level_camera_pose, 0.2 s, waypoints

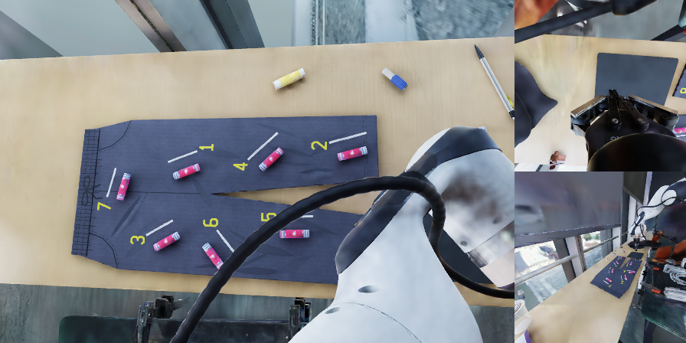R 243 800 54, 1 100 -8, -100 0 -3, 1. Camera 850, -17 97 18, 99 17 0
R561700264501600492400500497001

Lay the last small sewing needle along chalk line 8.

R538697260500600491400500501000
